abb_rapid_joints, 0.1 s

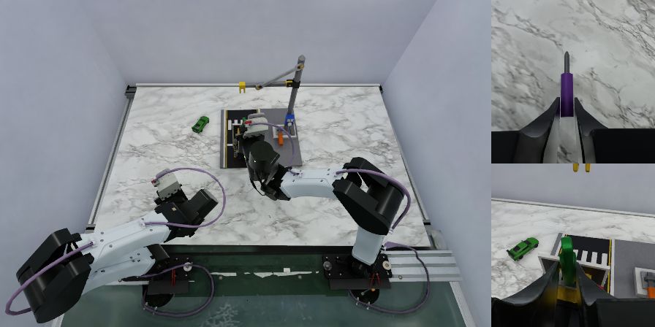R joints 54 108 57 53 41 -1, 392 37 191, 98 21 3, 21 -98 -1, 15. L joints -49 60 20 -30 -67 -71, 215 280 68, 77 53 -36, 58 -82 2, 13. Camera -108 40 840, 49 -1 -87, -1 -100 0
T_ROB_R: MoveAbsJ [53.6,107.7,57.2,53.1,41.2,-1.3], vmax, fine, tool0;
T_ROB_R: g_MoveTo 14.6;
T_ROB_L: MoveAbsJ [-48.7,60.0,19.8,-29.9,-67.2,-70.7], vmax, fine, tool0;
T_ROB_L: g_MoveTo 12.6;

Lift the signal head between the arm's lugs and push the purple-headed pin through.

T_ROB_R: MoveAbsJ [55.2,111.2,58.8,51.4,46.6,-0.8], vmax, fine, tool0;
T_ROB_R: g_MoveTo 0.0;
T_ROB_L: g_MoveTo 0.0;
